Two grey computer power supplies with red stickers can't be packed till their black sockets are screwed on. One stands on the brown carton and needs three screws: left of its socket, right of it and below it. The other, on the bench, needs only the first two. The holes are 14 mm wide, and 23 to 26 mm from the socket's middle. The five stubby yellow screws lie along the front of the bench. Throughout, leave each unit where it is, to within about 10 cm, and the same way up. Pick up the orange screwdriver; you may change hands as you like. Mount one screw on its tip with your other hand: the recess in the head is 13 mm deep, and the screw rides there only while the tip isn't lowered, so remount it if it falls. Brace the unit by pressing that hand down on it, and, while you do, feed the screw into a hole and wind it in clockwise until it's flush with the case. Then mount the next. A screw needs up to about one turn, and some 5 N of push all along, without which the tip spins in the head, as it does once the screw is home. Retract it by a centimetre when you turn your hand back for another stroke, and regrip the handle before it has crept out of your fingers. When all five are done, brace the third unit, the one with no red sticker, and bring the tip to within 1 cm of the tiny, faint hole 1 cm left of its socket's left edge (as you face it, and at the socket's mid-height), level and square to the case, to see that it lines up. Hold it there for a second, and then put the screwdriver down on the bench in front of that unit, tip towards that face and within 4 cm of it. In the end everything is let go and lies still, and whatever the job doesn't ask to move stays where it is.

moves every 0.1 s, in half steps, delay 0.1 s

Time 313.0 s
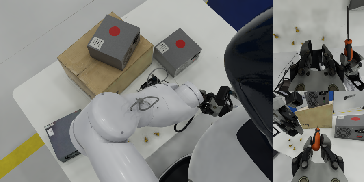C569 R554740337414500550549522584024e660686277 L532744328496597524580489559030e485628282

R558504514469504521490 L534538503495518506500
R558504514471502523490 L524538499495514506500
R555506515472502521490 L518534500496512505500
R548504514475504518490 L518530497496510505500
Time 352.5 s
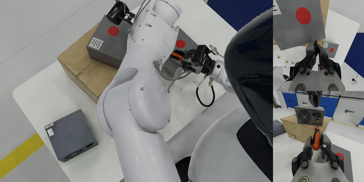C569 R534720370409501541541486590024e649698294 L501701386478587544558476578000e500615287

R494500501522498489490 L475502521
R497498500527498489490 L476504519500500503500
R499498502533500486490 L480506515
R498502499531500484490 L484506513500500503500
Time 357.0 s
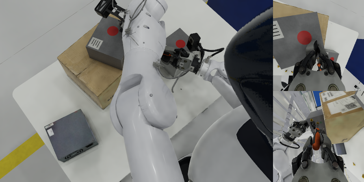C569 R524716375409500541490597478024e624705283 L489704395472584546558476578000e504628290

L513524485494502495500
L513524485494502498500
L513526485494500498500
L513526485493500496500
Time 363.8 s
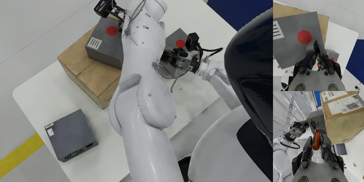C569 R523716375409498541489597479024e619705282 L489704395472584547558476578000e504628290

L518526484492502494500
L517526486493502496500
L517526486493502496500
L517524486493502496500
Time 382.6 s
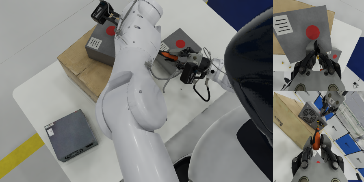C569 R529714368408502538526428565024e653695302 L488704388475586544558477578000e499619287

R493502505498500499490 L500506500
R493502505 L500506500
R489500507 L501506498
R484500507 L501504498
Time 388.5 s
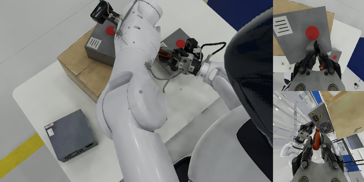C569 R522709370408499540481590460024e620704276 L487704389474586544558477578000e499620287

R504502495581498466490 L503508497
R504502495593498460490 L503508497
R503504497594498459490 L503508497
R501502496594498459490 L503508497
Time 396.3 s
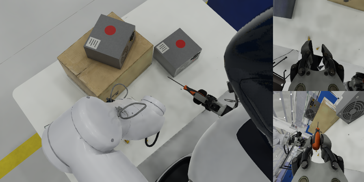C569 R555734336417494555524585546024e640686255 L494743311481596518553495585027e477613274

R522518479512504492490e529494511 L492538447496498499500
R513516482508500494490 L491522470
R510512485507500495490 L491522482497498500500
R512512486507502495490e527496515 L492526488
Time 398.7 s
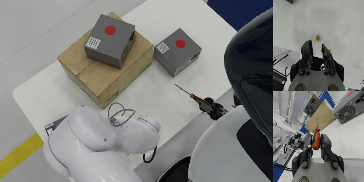C569 R561739330418492557534573559024e652684263 L493760298483598512551499586027e473627274

hold
hold
L499510502500504500500
L496520502500508500500
L494534501498508499500
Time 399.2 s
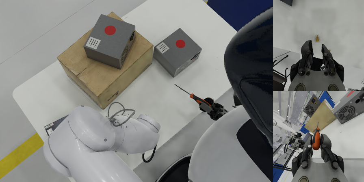C569 R561739330418492557534573559024e652684263 L492760300483598513553498585027e473627274

L496542499498508499500
L496534499
L498526496
L500516497500500500479
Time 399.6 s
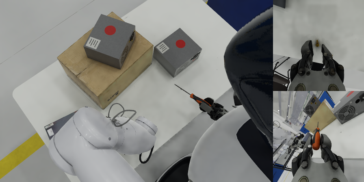C569 R561739330418492557534573559024e652684263 L491767300484598513556498583027e474632275

L503510497500500500479
L501504498500500500487
hold
hold
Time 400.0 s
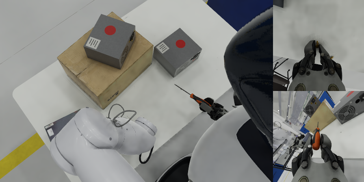C569 R561739330418492557534573559024e652684263 L491768300483598513556498583009e474633275

hold
L503494500
L503484500
L516466521501500498500
L527454543505500497500
L534456559509502495500e498480499
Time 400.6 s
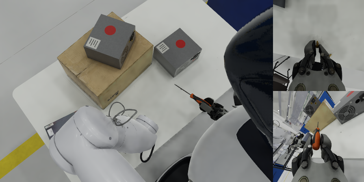C569 R561739330418492557534573559024e652684263 L493764302484598514556497583009e475631275

L537466559509502495500e500492500
L538472560509500495500
L522480542507500498500
L525480545507502498500
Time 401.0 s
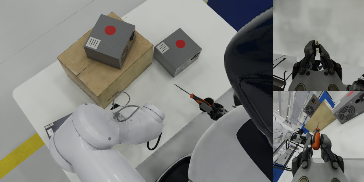C569 R561739330418492557534573559024e652684263 L500758313487597520556491582009e476628276

L532476552508500496500
L539472563509502495500
L525480542507502498500
L525480542507500498500
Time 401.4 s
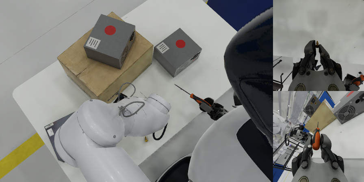C569 R561739330418492557534573559024e652684263 L506753323490596525557485581009e478627278

L533476551508500496500e506504505
L539470563509502495500e508506506
L528482541505500497500
L529482540505500497500
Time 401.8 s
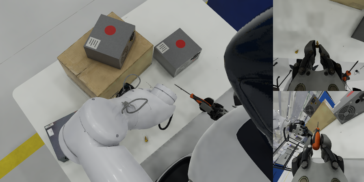C569 R561739330418492557534573559024e652684263 L511749333492595530557480580009e480627279

L536478548508502496500
L541472560509502495500
L526482540505500497500
L529482540505500497500
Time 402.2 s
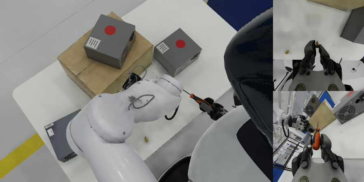C569 R561739330418492557534573559024e652684263 L518745342494594535556474578009e483628281

L538478545508500496500
L543476546509502495500e508516506
L533482532505502497500e502520501
L530488520504498495500
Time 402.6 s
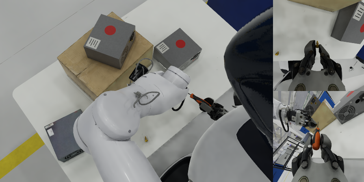C569 R561739330418492557534573559024e652684263 L524740350497592540557469576009e486629283

L530488514
L529492509503500497500
L525492508
L519494505503500500500
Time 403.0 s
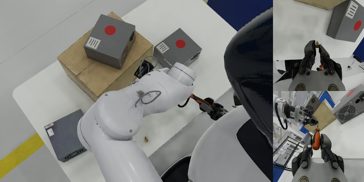C569 R561739330418492557534573559024e652684263 L529738353498591542556466576009e487631283

L519494505e495516496
L516496503501502498500e491520495
L514498499
L511498496
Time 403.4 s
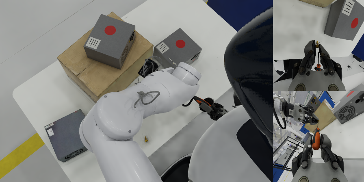C569 R561739330418492557534573559024e652684263 L532738354498590543556465575009e487633283

L512500495
L509500495
L508500496
L504500498
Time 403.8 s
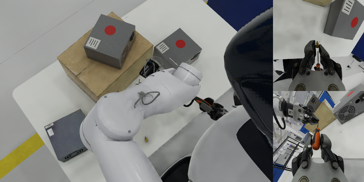C569 R561739330418492557534573559024e652684263 L533737354498590543556465575009e487634283

L504500498
L504498498
L504498498
hold
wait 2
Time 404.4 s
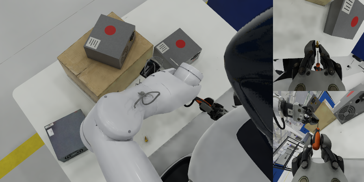C569 R561739330418492557534573559024e652684263 L534737353499590543556465575009e487634283

R495498503
R491498505
R485496508
R481494510
R486494507e506506515
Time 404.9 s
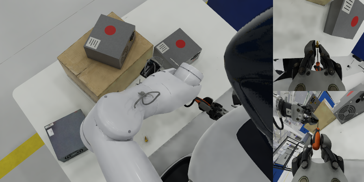C569 R560740331418493557535573559024e652685263 L534737353499590543556465575009e487634283

R488496505e507506516
R486496507
R486496507
R488496508
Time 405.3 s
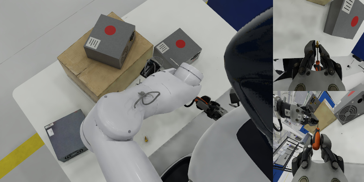C569 R558739332419492558534574558024e652686265 L534737353498590543556465575009e487634283

R485496508
R488496508 L503502497
R491496505 L504504495
R493496505 L507504495
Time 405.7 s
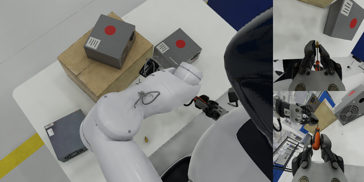C569 R557739333418493557534574558024e652686265 L533737354497590544556465575009e487633283

R495496503 L508504494
R495496503 L508504494
R495496503 L508504494
R495496503 L507504495
R495496503 L507504495
R496496505 L507502495
R496496505 L507502495
R496496502 L507502495
R496496502 L508502494
R496496505 L508502494
R496496505 L507502495
R503496500 L507502495
R508498494 L507502495
R512498492 L507502495
R513500490
R513500490 L495500503
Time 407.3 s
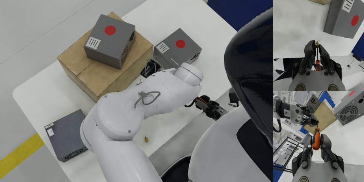C569 R558739332419492558534574558024e652686265 L534737353499590543556465575009e487634284

R513500490 L495500503
R510502491 L495500503
R505502494 L496500502
R503502497e509498508
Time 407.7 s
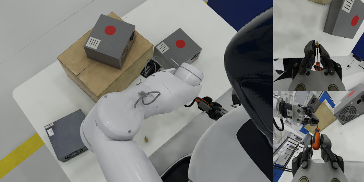C569 R560739331419492558534574559024e653685265 L534737353499590543556465575009e487634284

Re509498508
hold
hold
hold
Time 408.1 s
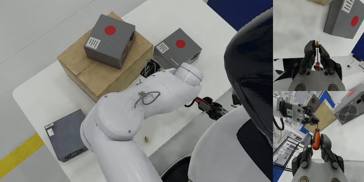C569 R560739330418492557534573559024e654685266 L534737353499590543556465575009e487634284

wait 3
R502500501
R496500505
R492500506
R488500508
R487500510
R489498507
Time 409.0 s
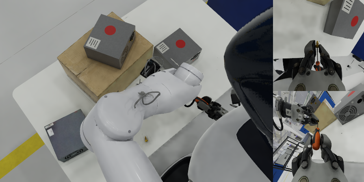C569 R559739331418492557534573559024e654685266 L534737353499590543556465575009e487634283

R489498507
R487498510
R490498509
R493498505
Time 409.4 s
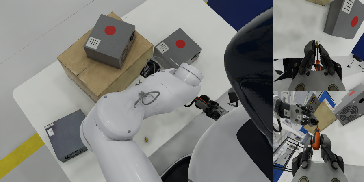C569 R557739333418492557534573559024e653686267 L534737353498590543556465575009e487634283

hold
hold
hold
L502500501501500498522
L500498500501500498522
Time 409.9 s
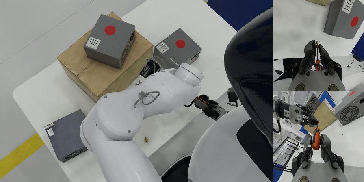C569 R557739333418492557534573559024e652687267 L534737353499590543556465575012e487634283

L499490494500500500515
L499480492
L506468492503504503500
L511460496505508504500e489484494
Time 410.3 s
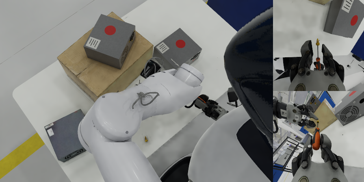C569 R557739333418492557534573559024e652687267 L534735352499590543556465575029e486632283

R509502505504502495490 L528468510509518508500e506492502
R516506508506504492490 L538482526514524512500
R536512519514506486490 L550494531513530513500
R551518527519508480490 L549498535513532516500
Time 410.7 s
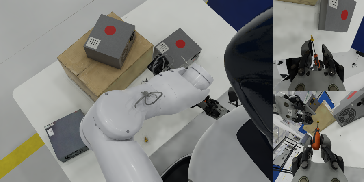C569 R558740335419493559538570561024e653686267 L541730355500587550568464563029e489631284

R561524533520510475490 L542500540514532517500
R564526532522512474490 L541502539516532516500e535516514
R564526532523512472490 L528508544516530516500e526524509
R564526532522510474490 L524518543513528513500
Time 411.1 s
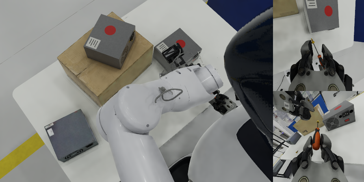C569 R569744342423496564553552567024e655685267 L550729363503581559585467541029e497631288

R563524534522510474490 L518518544513526513471
R564524535523512472490 L511518543513524513471
R553522533525512474490 L508516540511522512483e512534502
R541524532523510475490 L506516536509522510500e504540498
